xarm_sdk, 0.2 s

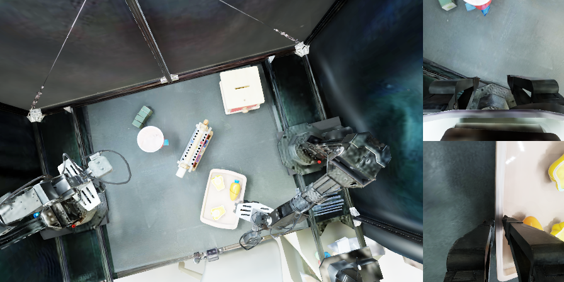R -145 -162 59, 17 31 -93, 42 83 35, 6. L 74 279 253, 4 -9 -99, -92 -39 0, 39. Camera 41 -83 1002, 9 -3 -100, -25 -97 0
right.set_servo_cartesian([-145.4, -161.9, 59.1, 159.2, 0.3, 153.0])
right.set_gripper_position(80)
left.set_servo_cartesian([74.3, 279.2, 253.1, -179.8, -5.9, -67.0])
left.set_gripper_position(555)

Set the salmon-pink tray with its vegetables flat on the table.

right.set_servo_cartesian([-152.3, -162.3, 48.8, 158.8, 0.2, 155.6])
right.set_gripper_position(0)
left.set_servo_cartesian([74.3, 279.2, 253.2, -179.8, -5.9, -67.1])
left.set_gripper_position(560)
